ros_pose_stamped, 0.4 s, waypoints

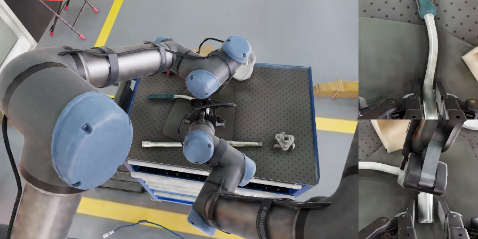R 517 53 21, 71 2 -71, 3 -100 0, 32. L 577 81 21, 3 34 -94, 100 -8 0, 22. Camera 75 2 816, 45 16 -88, 18 -98 -9
right_pose: {position: {x: 0.5171, y: 0.0534, z: 0.0207}, orientation: {x: -0.924, y: -0.015, z: -0.383, w: 0.004}}
right_gripper: {position: 0.0325}
left_pose: {position: {x: 0.5768, y: 0.0814, z: 0.0215}, orientation: {x: -0.723, y: -0.670, z: -0.127, w: 0.115}}
left_gripper: {position: 0.0217}

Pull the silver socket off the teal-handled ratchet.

right_pose: {position: {x: 0.5170, y: 0.0540, z: 0.0206}, orientation: {x: -0.923, y: -0.016, z: -0.385, w: 0.002}}
right_gripper: {position: 0.0004}
left_pose: {position: {x: 0.5767, y: 0.0822, z: 0.0208}, orientation: {x: -0.725, y: -0.667, z: -0.126, w: 0.117}}
left_gripper: {position: 0.0000}
